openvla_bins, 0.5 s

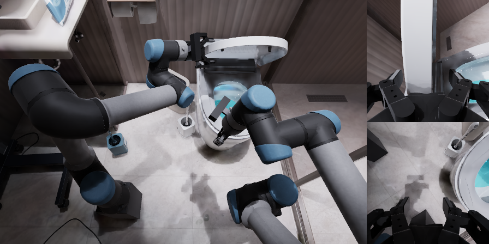R 144 51 760, -17 39 91, 58 -71 41, 55. L 127 -304 852, 83 -18 53, 10 98 18, 75. Camera 1291, 0 -50 -86

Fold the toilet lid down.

128 128 128 128 128 128 164 133 219 174 173 110 168 225
